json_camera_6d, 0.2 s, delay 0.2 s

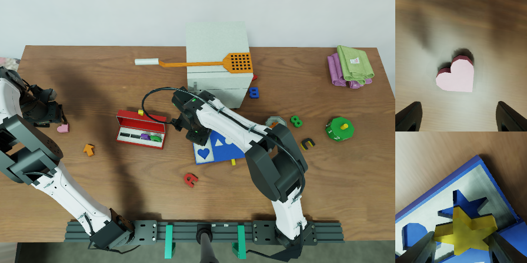R 16 18 790, 6 33 94, 45 -85 27, 41. L -513 -32 784, 0 36 93, 99 -16 6, 60. Camera 794, 1 -34 -94
{"right": {"position": [0.016, 0.018, 0.790], "rotation": [-0.892, -0.409, 0.195, 0.449, -0.852, 0.268], "gripper": 0.041}, "left": {"position": [-0.513, -0.032, 0.784], "rotation": [-0.170, -0.918, 0.358, 0.986, -0.158, 0.061], "gripper": 0.060}}

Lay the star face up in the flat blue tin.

{"right": {"position": [0.014, 0.012, 0.784], "rotation": [-0.893, -0.425, 0.150, 0.450, -0.857, 0.250], "gripper": 0.035}, "left": {"position": [-0.513, -0.032, 0.784], "rotation": [-0.169, -0.918, 0.358, 0.986, -0.158, 0.061], "gripper": 0.061}}
